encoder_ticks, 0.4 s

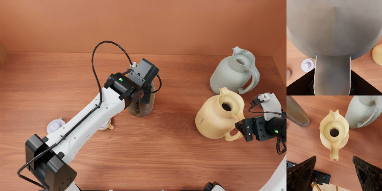R joints -43 75 83 -82 -26 -56, 229 -364 270, 49 14 -86, 28 -96 0, 93. L joints -39 102 98 -59 -14 -26, 365 15 224, 51 -8 -86, -15 -99 0, 28. Camera 0 7 840, 50 -2 -87, 0 -100 2
1559,2899,2997,1109,1748,1416,93,1608,3214,3163,1381,1884,1753,28

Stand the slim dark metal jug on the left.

1559,2899,2997,1109,1748,1416,94,1607,3226,3241,1321,1883,1759,1
